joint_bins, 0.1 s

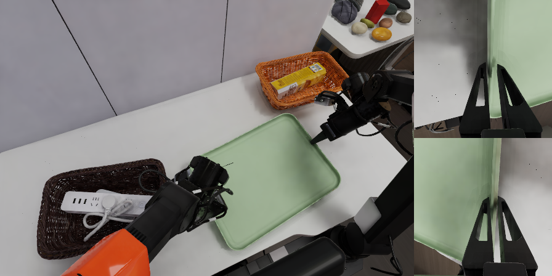R joints -24 106 -71 56 29 -32, 275 -365 61, 15 43 -89, 15 -90 -41, 7. L joints -56 113 -84 42 -5 -59, 208 2 52, 5 -31 -95, 5 -95 31, 11. Camera 80 68 666, 47 -20 -86, -39 -92 0

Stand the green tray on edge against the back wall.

131 117 119 130 132 136 0 132 123 120 132 136 139 0
